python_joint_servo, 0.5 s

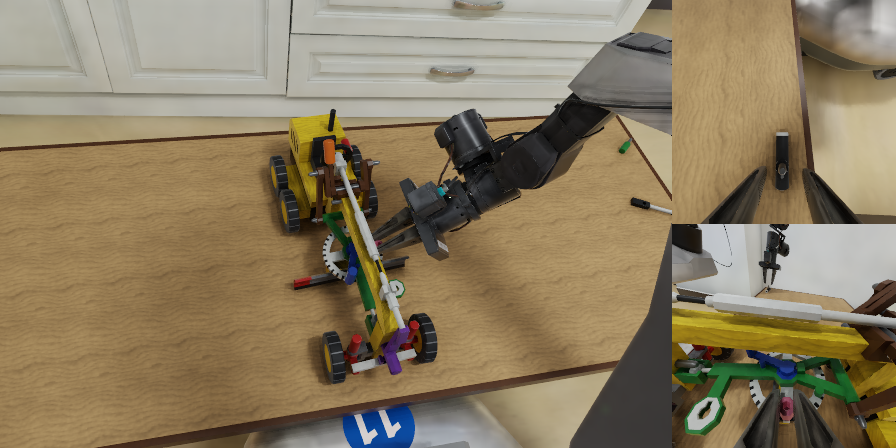R joints 27 129 -66 -14 37 -70, 337 -28 374, -2 78 -63, 98 13 12, 13. L joints 53 129 -59 20 -23 147, 179 541 342, -5 -24 -97, -100 5 4, 34. Camera -39 181 992, 54 -20 -81, -19 -97 12
right.servo_j([0.468, 2.253, -1.157, -0.249, 0.639, -1.218])
right.gripper.move(0.013)
left.servo_j([0.929, 2.243, -1.023, 0.357, -0.407, 2.573])
left.gripper.move(0.034)

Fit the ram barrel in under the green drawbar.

right.gripper.move(0.000)
left.servo_j([0.954, 2.260, -1.022, 0.354, -0.450, 2.615])
left.gripper.move(0.035)
